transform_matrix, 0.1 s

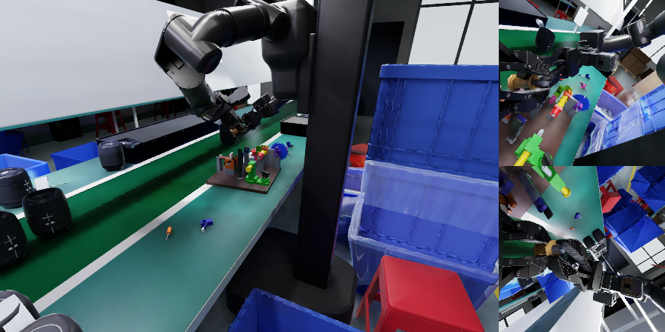R 198 45 242, 9 98 -16, 58 8 81, 21. L 171 47 267, -7 -86 -51, -65 43 -63, 26. Camera -341 1039 533, 40 -83 -38, -90 -43 0
right matrix: -0.811 0.578 0.090 0.198 0.165 0.079 0.983 0.045 0.561 0.812 -0.159 0.242; gripper: 0.021
left matrix: -0.757 -0.650 -0.067 0.171 -0.290 0.426 -0.857 0.047 0.585 -0.630 -0.511 0.267; gripper: 0.026

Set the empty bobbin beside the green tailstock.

right matrix: -0.811 0.578 0.090 0.198 0.165 0.079 0.983 0.046 0.561 0.812 -0.159 0.242; gripper: 0.000
left matrix: -0.756 -0.650 -0.070 0.170 -0.288 0.427 -0.857 0.052 0.587 -0.628 -0.511 0.269; gripper: 0.028
